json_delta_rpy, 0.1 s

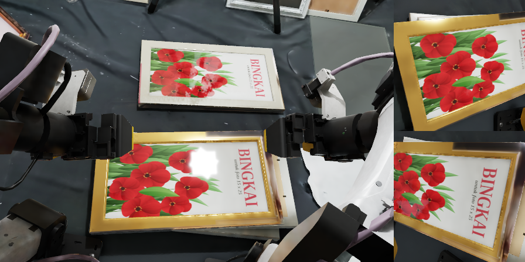R 201 -200 220, 21 52 -83, 34 -83 -43, 94. L 137 117 224, 41 -38 -83, 2 -91 42, 94. Camera -116 -25 730, 52 -2 -86, 14 -98 11

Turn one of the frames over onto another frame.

{"right": {"position": {"x": -2.4, "y": -0.1, "z": -5.9}, "rotation": {"roll": 0.3, "pitch": 0.6, "yaw": -0.7}}, "left": {"position": {"x": 0.4, "y": 0.0, "z": -6.7}, "rotation": {"roll": -1.0, "pitch": 2.7, "yaw": 0.8}}}
